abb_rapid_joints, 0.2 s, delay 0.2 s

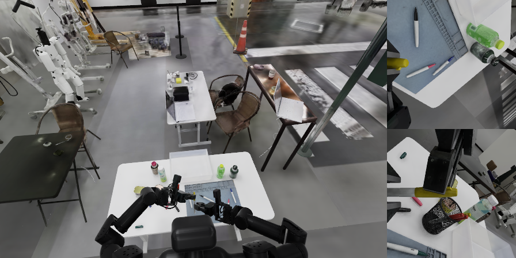R joints -30 -60 67 -120 -86 10 -3, 375 -30 182, 42 82 -39, 58 -57 -58, 24. L joints -37 40 -44 -108 97 55 13, 421 -6 221, 22 -79 -58, -59 -58 57, 14. Camera -85 -9 1349, 70 -2 -71, -4 -100 -2
T_ROB_R: MoveAbsJ [-30.5,-60.4,67.0,-119.7,-86.0,9.9,-2.8], vmax, fine, tool0;
T_ROB_R: g_MoveTo 24.5;
T_ROB_L: MoveAbsJ [-37.0,40.0,-43.7,-107.7,96.7,54.6,13.4], vmax, fine, tool0;
T_ROB_L: g_MoveTo 13.5;

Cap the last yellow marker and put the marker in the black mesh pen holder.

T_ROB_R: MoveAbsJ [-29.0,-67.1,66.3,-124.1,-87.2,8.6,-0.6], vmax, fine, tool0;
T_ROB_R: g_MoveTo 25.7;
T_ROB_L: MoveAbsJ [-39.1,46.5,-43.2,-110.4,79.8,49.8,4.3], vmax, fine, tool0;
T_ROB_L: g_MoveTo 0.0;
